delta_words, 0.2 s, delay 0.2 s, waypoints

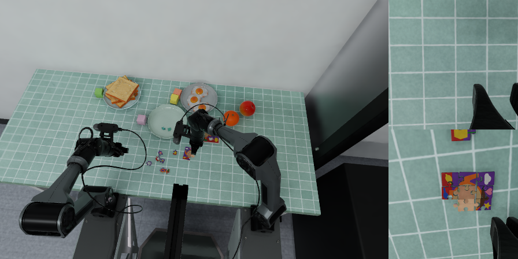R 25 935 417, 0 100 0, 21 0 98, 8. L -304 896 376, 3 94 34, 99 0 -10, 29. Camera 979, 2 89 46, 100 -2 0

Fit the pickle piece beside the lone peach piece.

R left 85 up 3 near 60 ccw 7 open 19 L down 1 cw 1 open 1
